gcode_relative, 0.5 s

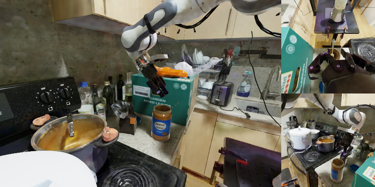R 499 -96 251, -65 1 -76, 0 100 1, 53. Camera 283 485 451, 50 -81 -31, -85 -53 2

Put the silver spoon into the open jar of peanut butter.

G91 G1 X0.3 Y0.1 Z0.3 A0.0 B0.0 C0.0 S52.3
